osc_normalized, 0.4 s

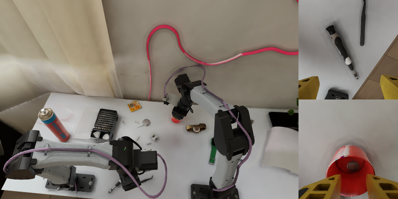R 353 -149 59, 6 11 -99, 90 -44 0, 28. L 37 53 122, -1 0 -100, -91 -43 1, 70. Camera -95 -19 878, 53 2 -85, 8 -100 2

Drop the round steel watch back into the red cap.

[-0.020, 0.034, 0.120, -0.008, 0.001, 0.039, 0.40, 0.000, 0.000, 0.000, 0.000, 0.000, 0.000, -0.48]
